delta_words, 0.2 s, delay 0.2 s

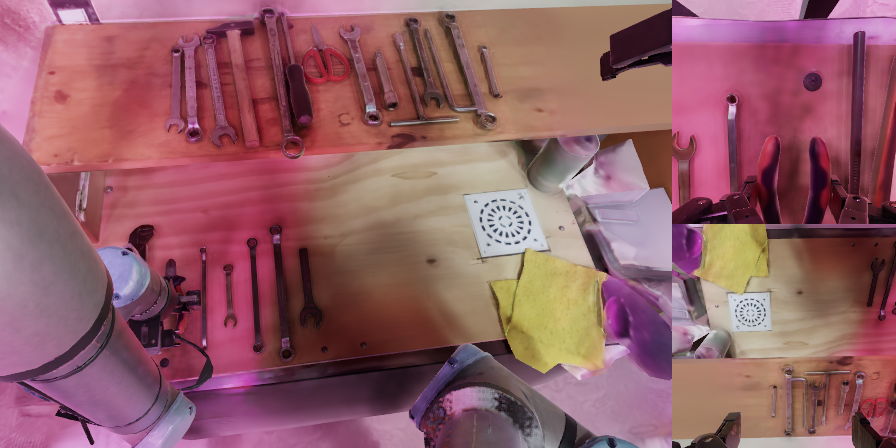R 327 319 353, -8 87 48, -99 -3 -12, 88. L -245 866 263, -2 99 17, -99 0 -13, 59. Camera 902, 6 88 46, 100 -7 0

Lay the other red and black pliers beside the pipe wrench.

R open 1 L left 1 down 21 near 1 open 12
